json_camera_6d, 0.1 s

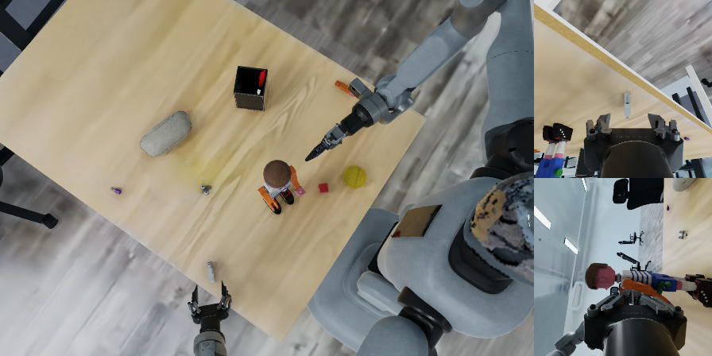R 107 -53 1191, -79 61 -12, -2 17 98, 8. L -158 297 1265, -12 -53 84, -98 17 -3, 68. Camera 1356, -1 -22 -97
{"right": {"position": [0.107, -0.053, 1.191], "rotation": [-0.618, -0.776, 0.125, -0.017, 0.173, 0.985], "gripper": 0.008}, "left": {"position": [-0.158, 0.297, 1.265], "rotation": [0.128, 0.829, 0.545, -0.985, 0.171, -0.029], "gripper": 0.068}}

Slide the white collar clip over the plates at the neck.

{"right": {"position": [0.108, -0.052, 1.191], "rotation": [-0.618, -0.776, 0.124, -0.017, 0.171, 0.985], "gripper": 0.007}, "left": {"position": [-0.157, 0.289, 1.279], "rotation": [0.128, 0.831, 0.542, -0.986, 0.166, -0.021], "gripper": 0.031}}
